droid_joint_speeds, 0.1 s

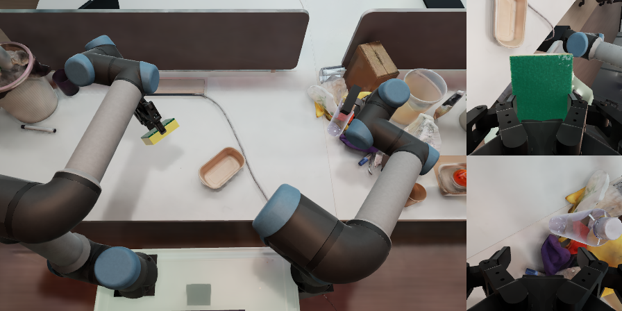R joints -220 -101 117 -117 -78 -101, 456 -452 231, 28 3 -96, 85 -48 23, 85. L joints -194 -84 90 -62 -127 38, 390 195 319, -58 -48 -66, -39 -55 74, 56. Camera -135 -28 1206, 44 -1 -90, -3 -100 0

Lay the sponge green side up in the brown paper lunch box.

[-0.69, 0.06, -0.08, 0.31, 0.06, -0.17, 0.00, 0.00, 0.00, 0.00, 0.00, 0.00, 0.00, 0.53]
